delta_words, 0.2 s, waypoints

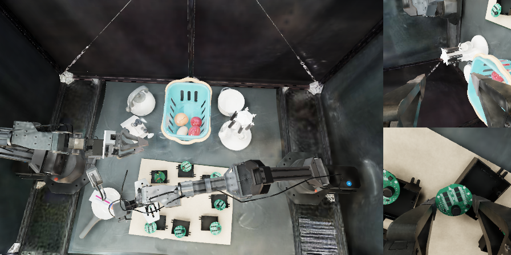R -155 932 34, -15 99 -6, -39 0 92, 43. L -135 642 178, 94 35 2, -35 94 -1, 57. Camera 959, 1 94 34, 100 -1 0

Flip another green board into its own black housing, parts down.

R right 8 up 44 away 1 tipaway 0 close 12 L right 0 tipaway 0 close 1
